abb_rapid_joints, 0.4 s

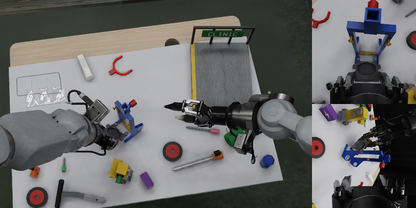R joints 13 25 -74 103 -26 20 -1, 488 -73 155, 36 79 -50, 21 45 87, 67. L joints -57 -72 132 -101 -116 8 4, 476 113 55, 20 -28 -94, -80 -60 1, 53. Camera 107 29 1270, 35 -5 -94, -14 -99 0
T_ROB_R: MoveAbsJ [13.0,24.9,-73.9,102.6,-25.7,20.2,-1.1], vmax, fine, tool0;
T_ROB_R: g_MoveTo 67.1;
T_ROB_L: MoveAbsJ [-56.5,-72.5,131.7,-101.2,-116.4,8.3,4.1], vmax, fine, tool0;
T_ROB_L: g_MoveTo 53.4;

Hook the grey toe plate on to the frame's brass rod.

T_ROB_R: g_MoveTo 66.3;
T_ROB_L: MoveAbsJ [-54.6,-71.4,129.1,-100.3,-114.7,9.7,2.8], vmax, fine, tool0;
T_ROB_L: g_MoveTo 12.3;
